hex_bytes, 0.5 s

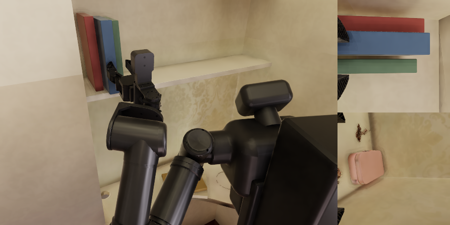R 487 723 849, -27 28 92, 96 2 27, 105. L -156 205 689, -46 -22 86, 88 0 47, 43. Camera 914, 0 48 88, 100 0 0

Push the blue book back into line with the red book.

8008008008008008000007B77EF945800800800962
